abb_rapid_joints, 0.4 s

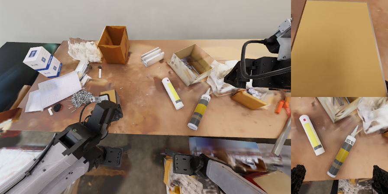R joints -14 77 98 -85 -6 -11, 273 -277 307, 45 1 -90, -2 -100 -2, 94. L joints -26 46 21 -31 -29 -37, 222 210 80, 65 22 -73, 32 -95 0, 83. Camera 82 0 551, 42 6 -90, 8 -100 -3
T_ROB_R: MoveAbsJ [-14.0,77.4,98.3,-84.9,-6.5,-11.4], vmax, fine, tool0;
T_ROB_R: g_MoveTo 94.0;
T_ROB_L: MoveAbsJ [-26.2,46.3,21.1,-31.2,-29.1,-36.7], vmax, fine, tool0;
T_ROB_L: g_MoveTo 83.2;

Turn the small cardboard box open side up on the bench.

T_ROB_L: MoveAbsJ [-20.9,68.1,46.2,-53.7,-17.5,-49.1], vmax, fine, tool0;
T_ROB_L: g_MoveTo 80.5;
